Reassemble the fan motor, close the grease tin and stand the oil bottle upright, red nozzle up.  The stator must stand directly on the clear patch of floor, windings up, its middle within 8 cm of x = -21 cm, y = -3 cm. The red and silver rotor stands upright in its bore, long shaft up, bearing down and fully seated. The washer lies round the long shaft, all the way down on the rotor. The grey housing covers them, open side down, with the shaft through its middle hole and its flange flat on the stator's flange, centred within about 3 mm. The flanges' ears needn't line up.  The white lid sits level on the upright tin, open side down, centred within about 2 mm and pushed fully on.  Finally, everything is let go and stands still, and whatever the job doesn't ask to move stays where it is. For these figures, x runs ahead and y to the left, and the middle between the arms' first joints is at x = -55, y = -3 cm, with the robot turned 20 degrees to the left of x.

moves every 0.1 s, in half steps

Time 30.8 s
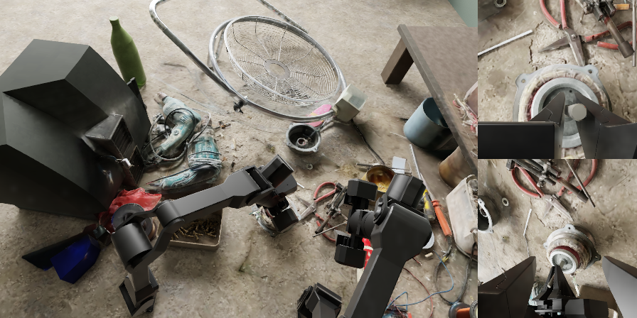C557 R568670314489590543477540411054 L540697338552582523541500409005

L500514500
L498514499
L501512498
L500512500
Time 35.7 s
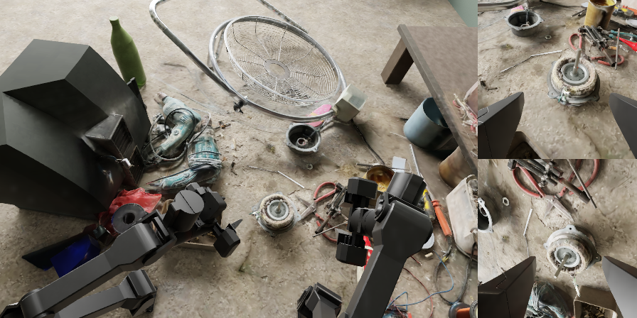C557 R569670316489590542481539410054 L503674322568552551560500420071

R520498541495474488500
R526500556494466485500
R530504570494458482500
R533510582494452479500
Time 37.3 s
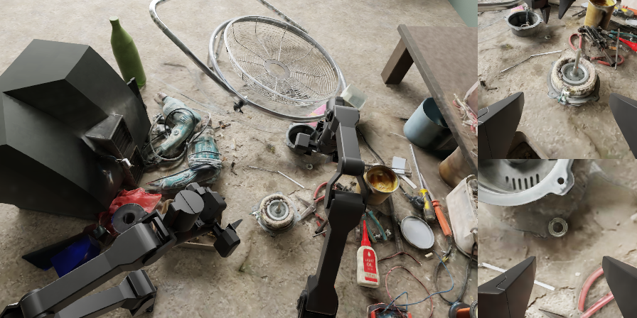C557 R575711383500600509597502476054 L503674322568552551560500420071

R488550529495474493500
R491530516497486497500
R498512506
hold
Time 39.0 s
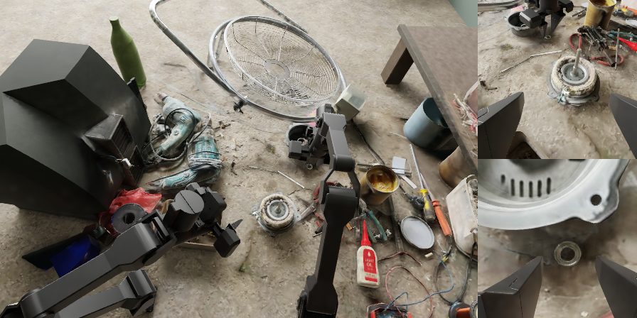C557 R574723387502600508599500485042 L503674322568552551560500420071

R500524503
R500524500
R500520500
R500510500500500500495
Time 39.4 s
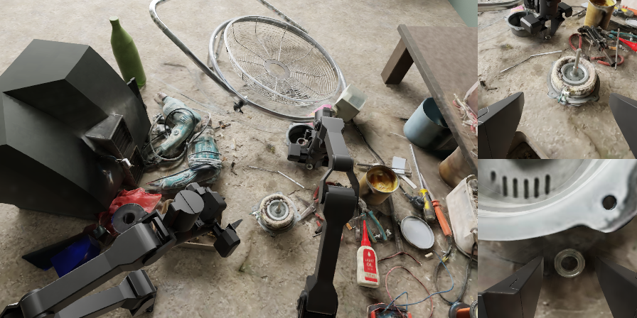C557 R574727387502600508599499485041 L503674322568552551560500420071

R500502500500500500495
R500502500500500500490
R500502500500500500490
R498500499500500500490
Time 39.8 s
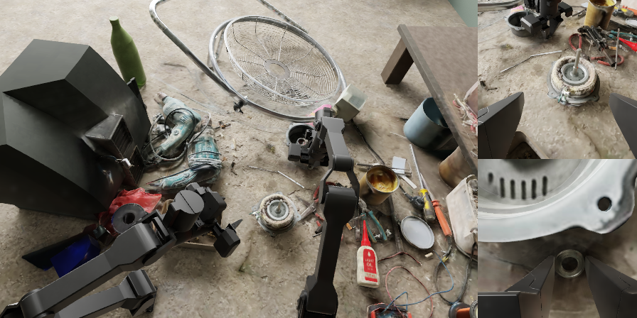C557 R574727387502600509599499485025 L503674322568552551560500420071

R498502499499500502490
R498502499497500500495
R500502500498500499490
R500500500500500500490
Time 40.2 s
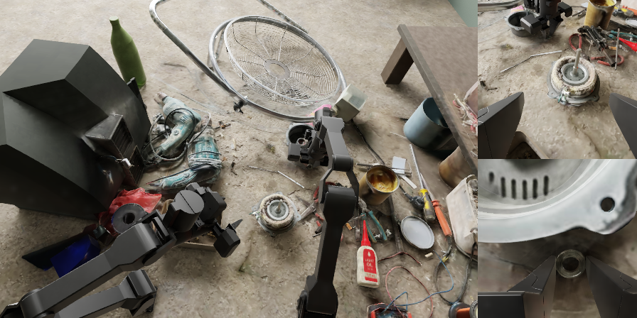C557 R574727387502600508599499485022 L503674322568552551560500420071

R500500500500500500495
R503500500500500500490
R498500499500500500495
R499500502500500500495
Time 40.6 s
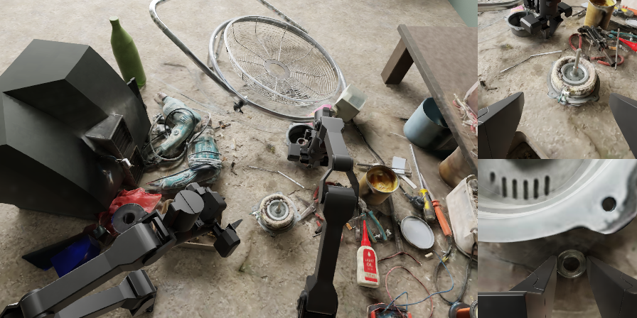C557 R574727387502600508599499485021 L503674322568552551560500420071

R495462493500500500495
R495422488500500500505
R484402479
R475404468
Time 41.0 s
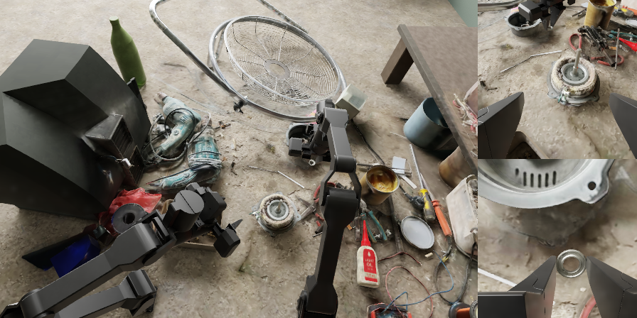C557 R572713383502600507599499485021 L503674322568552551560500420071

R484446479
R495478493
hold
hold
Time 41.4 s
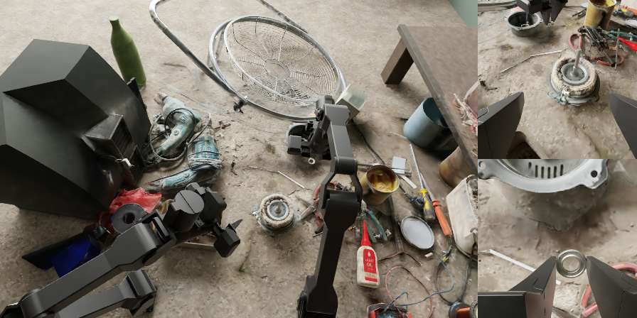C557 R570709382502600507599499485021 L503674322568552551560500420071

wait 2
R493492496
R474478481500506500500
R445462459499512502500
R425448437499518502500
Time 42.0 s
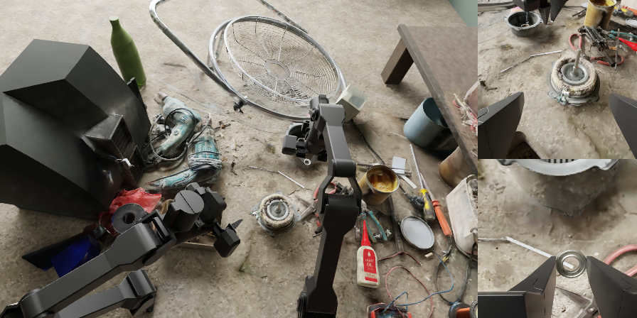C557 R563703376502600507598500480021 L503674322568552551560500420071

R413442417500522500500
R412442400500524500500
R417448388500524500500
R429458383500524500500
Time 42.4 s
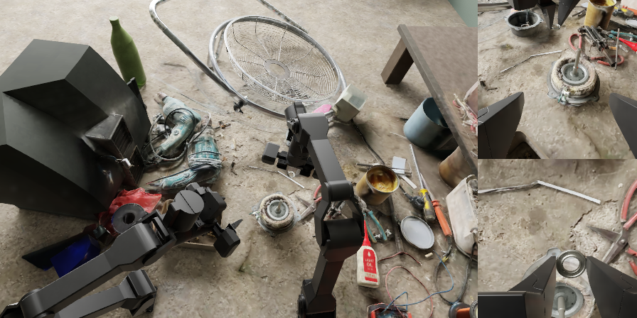C557 R546692356503600506593499464021 L503674322568552551560500420071

R445468385500524500500
R462478400500520500500
R475488421500516500500
R487494453502510501500
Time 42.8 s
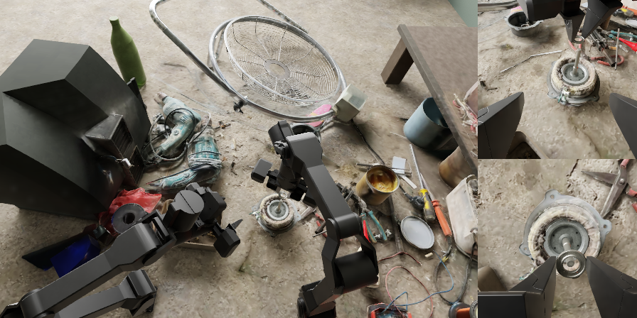C557 R538688338504600506588499453021 L503674322568552551560500420071

R496498481
R501498496
hold
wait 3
R497510500
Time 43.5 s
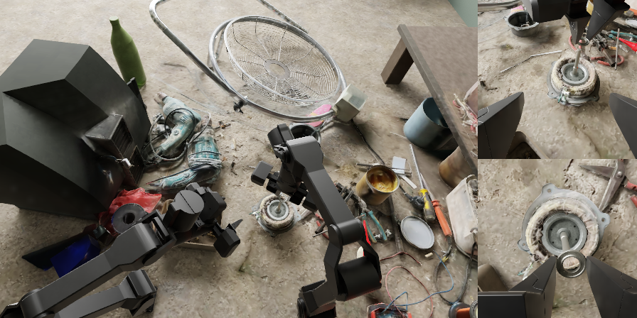C557 R538688337504600506587499451021 L503674322568552551560500420071

R496520502
R499526502
R499524502
R499524502
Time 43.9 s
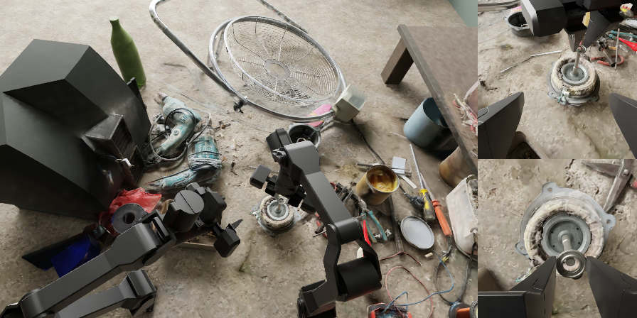C557 R538692337504600507588499452021 L503674322568552551560500420071

R500526500
R500526500
R500526500
R500526500
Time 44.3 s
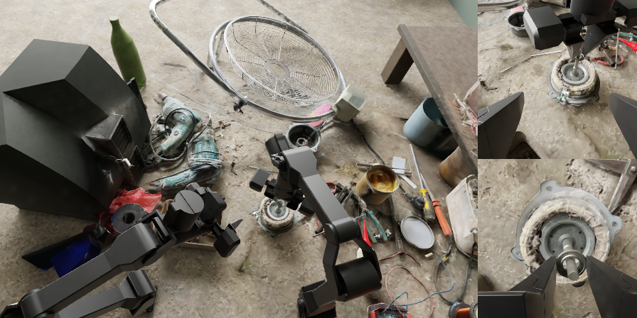C557 R538697337504600507588499452021 L503674322568552551560500420071

R500526500
R500526500
R499526502
R500526500
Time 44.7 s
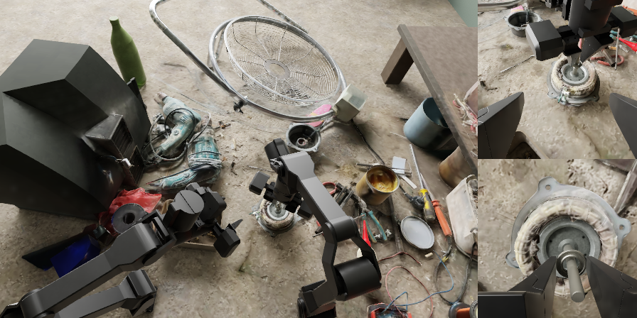C557 R538703337504600507588500452021 L503674322568552551560500420071

R500524500
R499526502
R499526502
R500524500
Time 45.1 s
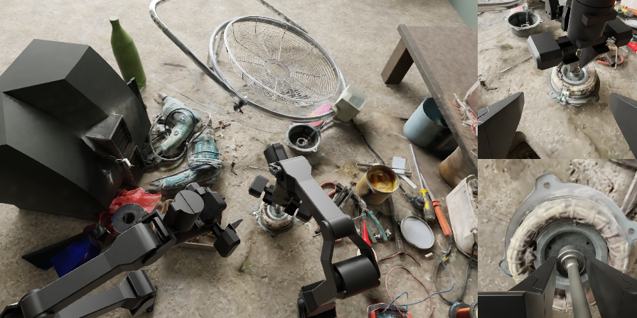C557 R538707337504600507588500452021 L503674322568552551560500420071

R501520498
R500510500
hold
R499500502500500500515
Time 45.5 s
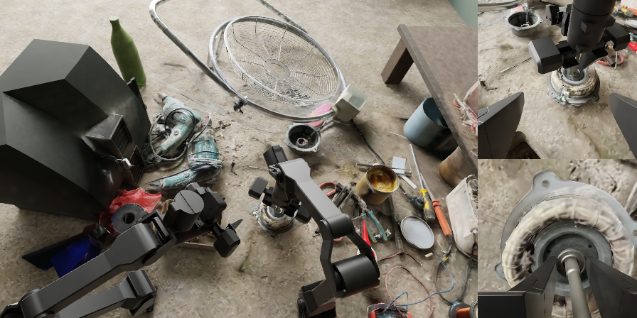C557 R538709337504600507588500452024 L503674322568552551560500420071

R499500502500500500515
R500500500500500500510
hold
hold
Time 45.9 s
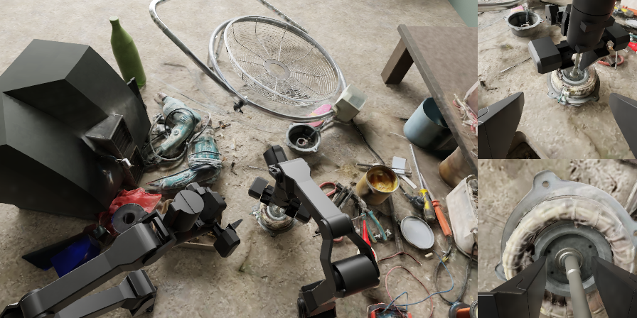C557 R538709337504600507588500452036 L503674322568552551560500420071

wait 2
R500456500
R500412500
R501388498500500500508
R501390496500500500508
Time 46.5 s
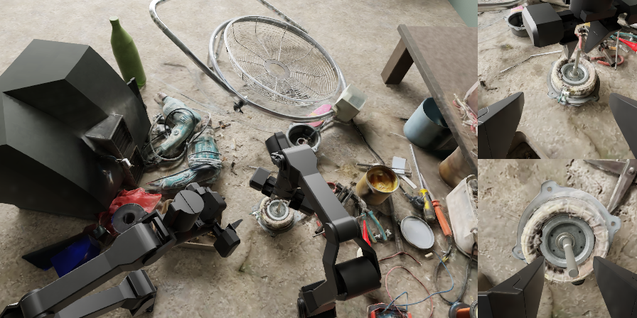C557 R538693337504600506588499452042 L503674322568552551560500420071

R500434500
R500478500
hold
hold
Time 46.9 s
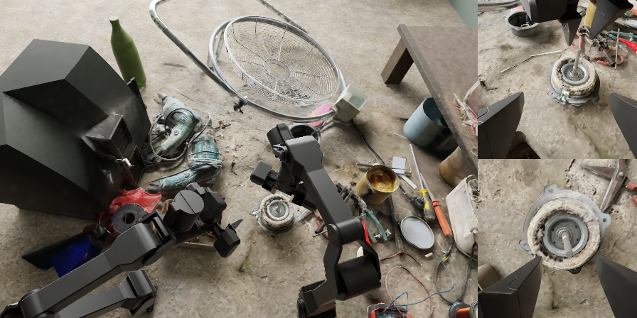C557 R538687337504600507588500452044 L503674322568552551560500420071

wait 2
R501502508
R500506531503494503500
R504512561509488502500
R509518591515482504500
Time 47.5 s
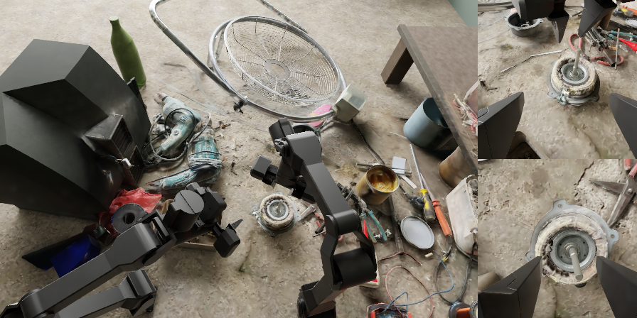C557 R538689343503600509589501455044 L503674322568552551560500420071

R518526615517476504500
R531532631520474501500
R542538640524472499500
R555542643525470498500
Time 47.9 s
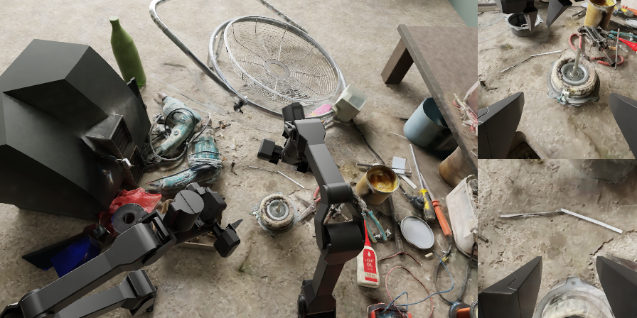C557 R545697371498597525596508474044 L503674322568552551560500420071

R566546642526470494500
R575548634526470491500
R579548617525472489500
R576546599522476487500
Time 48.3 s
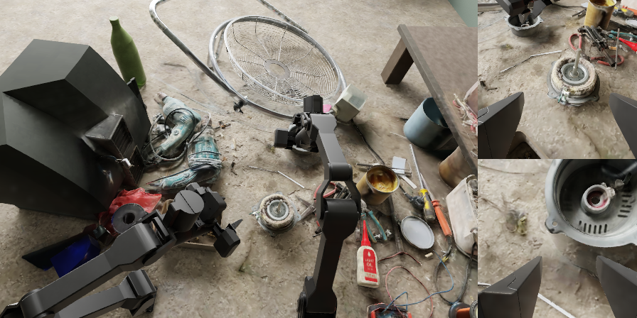C557 R560707397497591540600505495044 L503674322568552551560500420071

R569538579519482487500
R554528556515486489500
R535518532508492494500
R512508513
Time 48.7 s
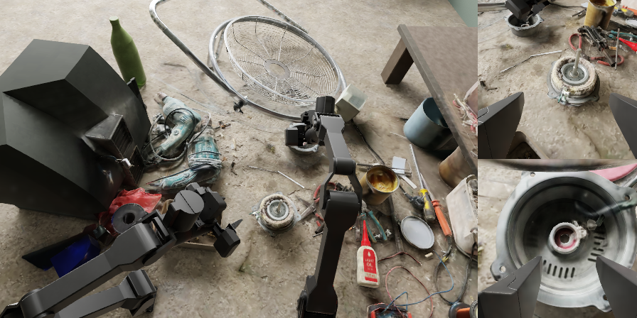C557 R570712406499588548600499503044 L503674322568552551560500420071

R502498504
hold
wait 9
R500508506
R498516512
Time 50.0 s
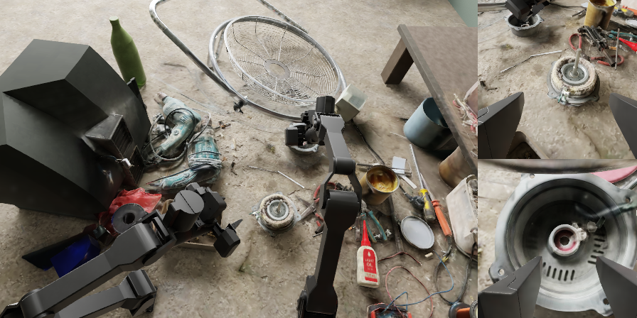C557 R570713407499588548600499504044 L503674322568552551560500420071

R500522513
R500520513
R500522513
R500520513
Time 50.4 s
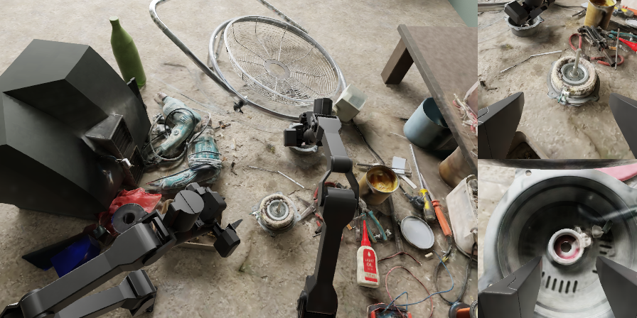C557 R570718409499588548600500504044 L503674322568552551560500420071

R500520513
R501520514
R500522513
R500522513
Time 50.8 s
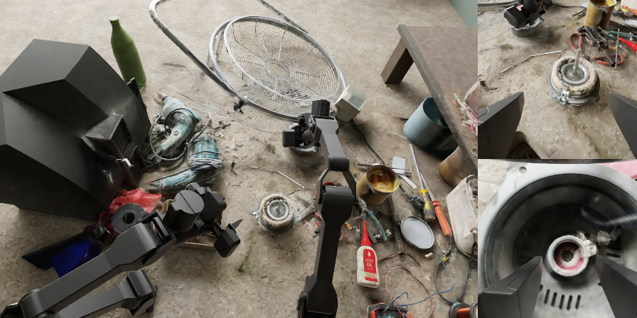C557 R569722412499588548600500504044 L503674322568552551560500420071

R500522513
R500522513
R500514506500500500460
R502508501500500500460
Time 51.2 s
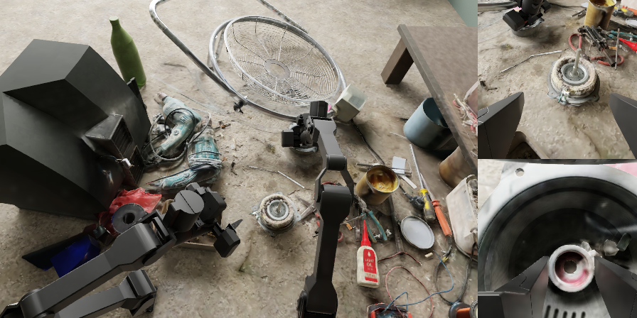C557 R569724414499587549600499504033 L503674322568552551560500420071

R501508498498500499467
R501506498498500499469
R501504498500500500469
R501504498500500500469
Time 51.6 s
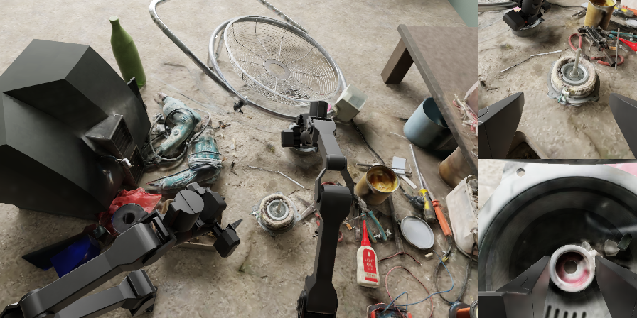C557 R569724414499587549600499504032 L503674322568552551560500420071

R500500487
R501494477
R504494480
R501496480
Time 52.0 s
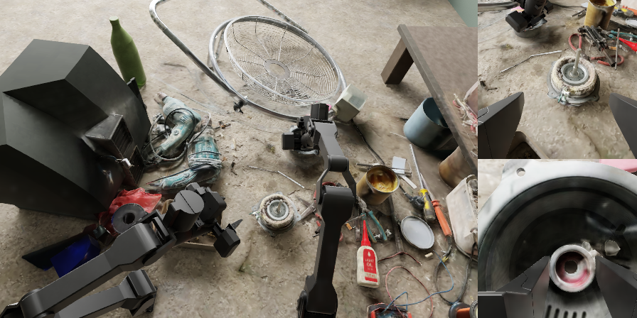C557 R569724410499588548600499504032 L503674322568552551560500420071

R501496480
R501494477
R501494477
R501492477
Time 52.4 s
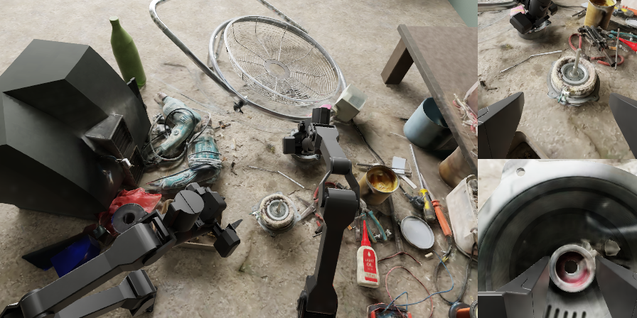C557 R570724406499588548600499504032 L503674322568552551560500420071

R502492476
R502492476
R501494477
R501494477
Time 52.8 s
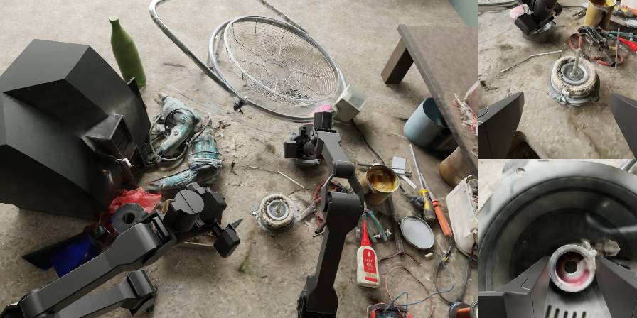C557 R570723400499588548600499504032 L503674322568552551560500420071

R502494476
R499492476
R500488479
R502490488
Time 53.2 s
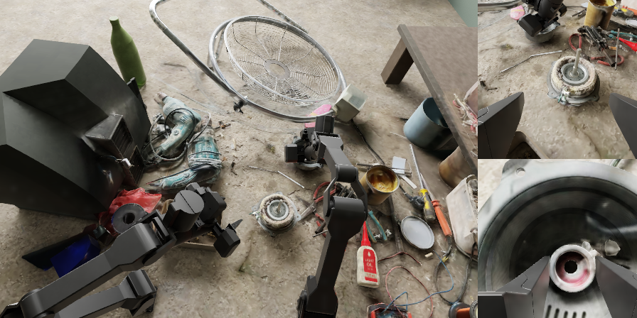C557 R570722396499588548600499504032 L503674322568552551560500420071

R501462467
R502430442
R502446457
R502480486
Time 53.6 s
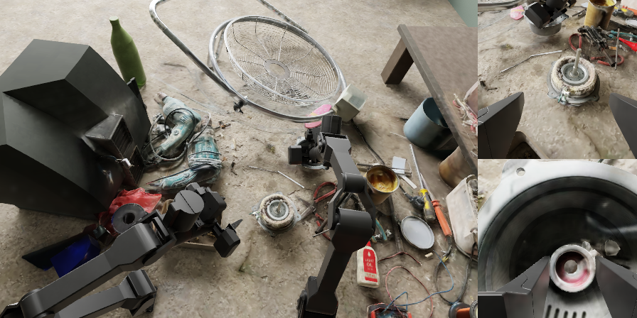C557 R571713388499588548600499503032 L503674322568552551560500420071

hold
hold
R500496503
R500496503
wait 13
L504462501490502499500
L509424505481502495500
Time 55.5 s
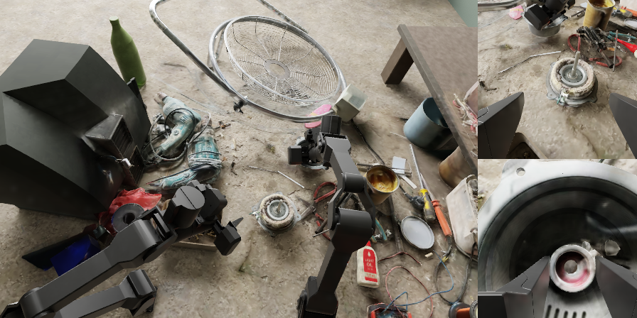C557 R571713389499588548600499504032 L503669322569554549560496420071

L510402506476502491500
L510408506475500492500
L512406505475502492500
L512406505475502492500
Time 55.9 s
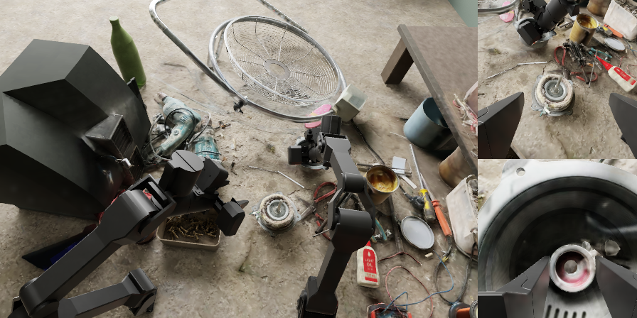C557 R571713389499588548600499504032 L506650323572557539559479422071

L506444502484500494500
L502482501
hold
hold
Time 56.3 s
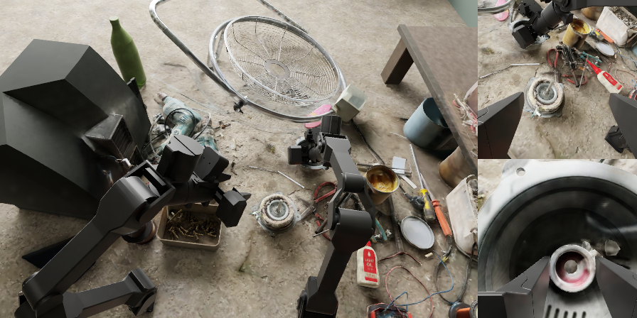C557 R571713389499588548600499504032 L507645324573558536559473424071

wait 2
R480480483515504504490
R463460466528508510490
R452454457534506513490
R452456457535506514490
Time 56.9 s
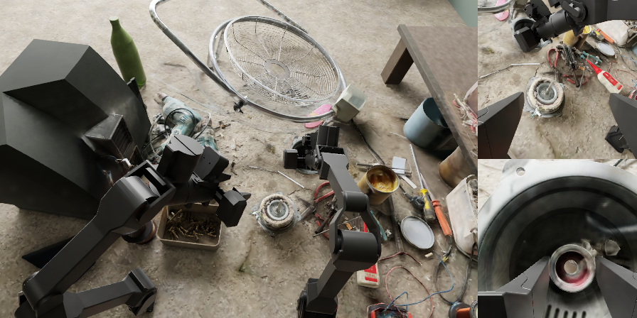C557 R564705383496577564600505500032 L507645324573558536559473424071

R452458454535504514490
R452456454534504516490
R452456457533500517490
R452456457534498518490
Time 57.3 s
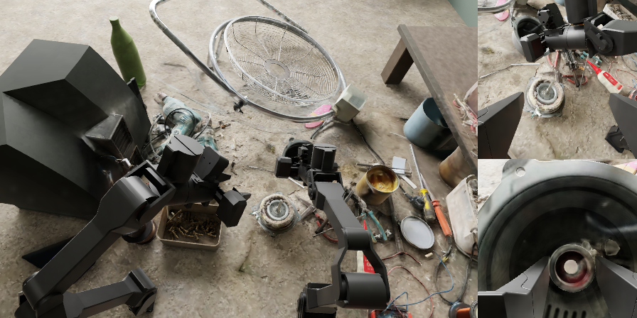C557 R555697375491561579599513500032 L507645324573558536559473424071

R454456456533498520490
R454456456533496520490
R454454456532494521490
R454458456530492523490
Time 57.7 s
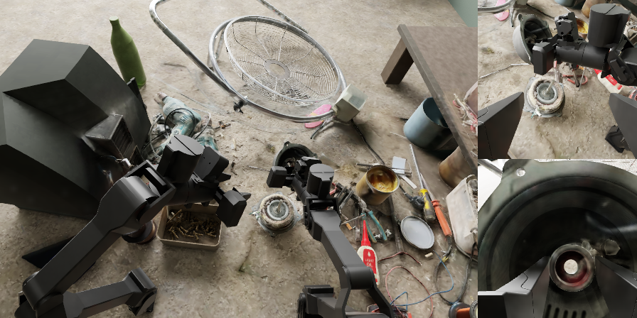C557 R545686366481537591596528509032 L507645324573558536559473424071

R455456457530492523490
R455456457530490523490
R454458456528486523490
R455458457525486523490
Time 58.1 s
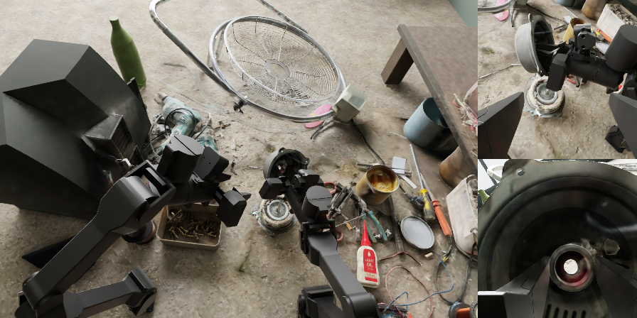C557 R536677357469514594589539523032 L507645324573558536559473424071

R455458460525484523490
R455458460525482523490
R460458458525482523490
R458462457523480525490
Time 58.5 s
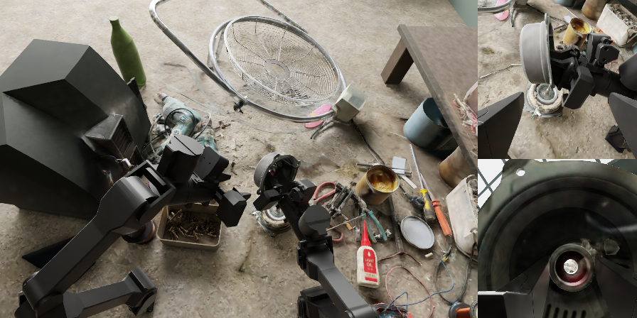C557 R527668349458491590578548541032 L507645324573558536559473424071

R458462460522478524490
R460462461521478525490
R460462461519476524490
R460462461519476524490
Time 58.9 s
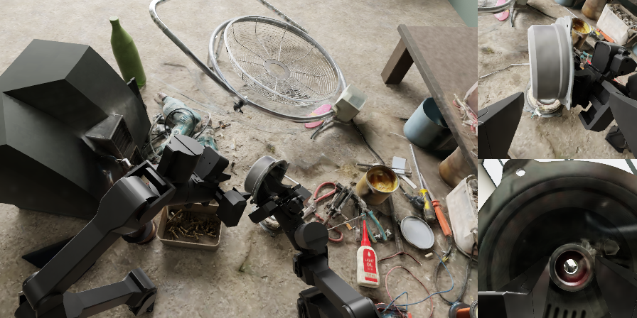C557 R520660342449473582564552557032 L507645324573558536559473424071

R477478478510486513490
R492494491503496503490
hold
hold
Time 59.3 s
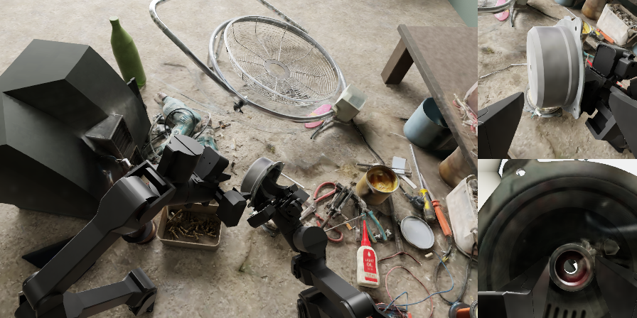C557 R516657339445466577557552563032 L507645324573558536559473424071

hold
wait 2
L505504504
L510508506503502500500
L509512508
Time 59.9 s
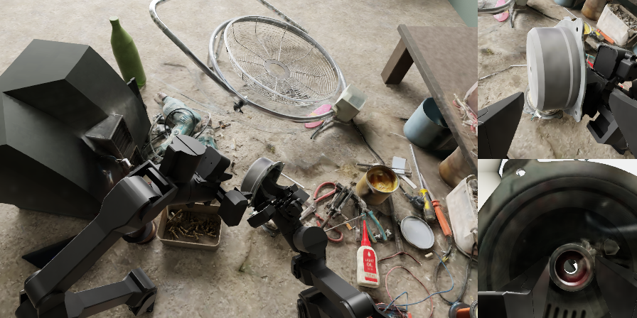C557 R517657339445466577557552563032 L508646325574557536558474423071

L509510508
L508508509
L508508509
L508508506
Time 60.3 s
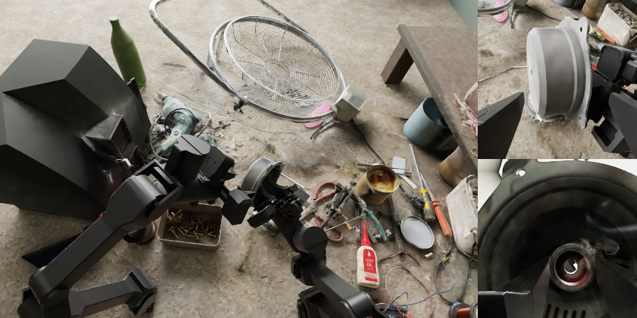C557 R517657339446466577557552563032 L509648326574557536558474423071

L509508505500500500495
L507508504500500500495
L507506504
L506508505
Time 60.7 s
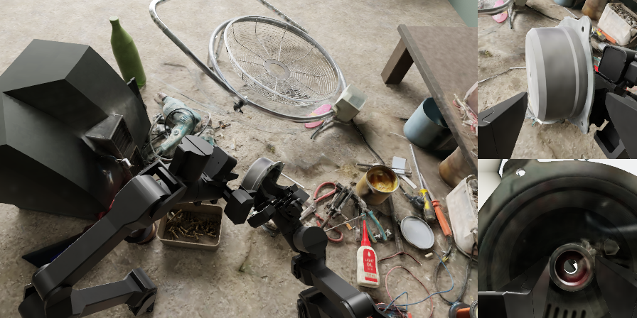C557 R517657339446466577557552563032 L511649327574557536558475423065

L506506505
L505504504
L506504502
L507506504
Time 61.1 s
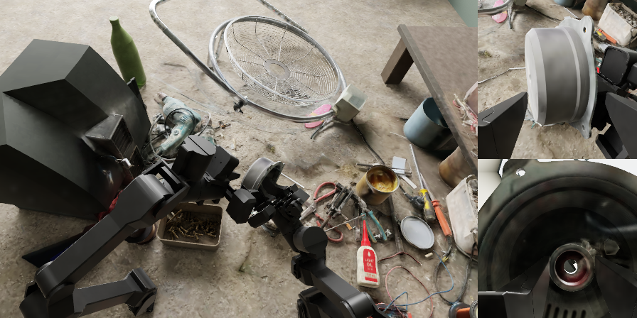C557 R517657339446466577557552563032 L512650327574557536558475423065

L507508504
L507506504
L506506505
L506506502
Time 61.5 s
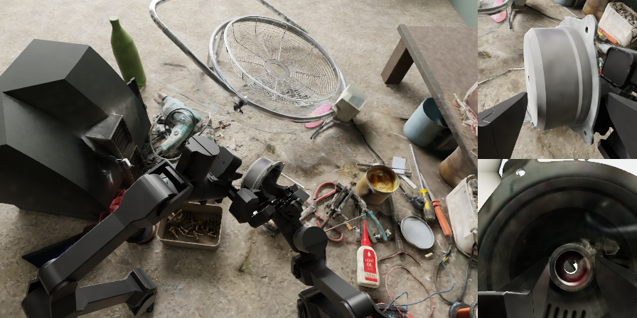C557 R517657339446466577557552563032 L513651328574557536558475423065

L503502503500498500460
L500502500500500500460
L499502502500500500460
L500500500500500500460
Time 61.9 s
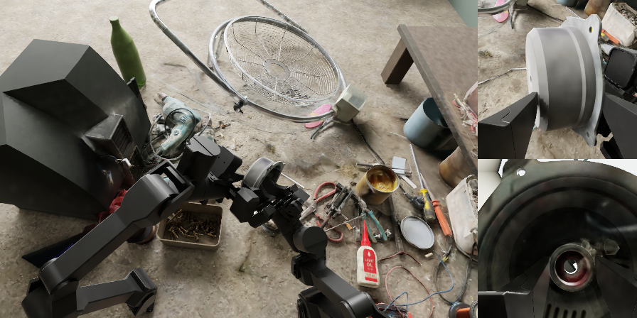C557 R517658339446466577557552563032 L513651329573557537559475423048

L501500498500500500460
L500500500500500500460
hold
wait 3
R500500500500500500514 L501498498
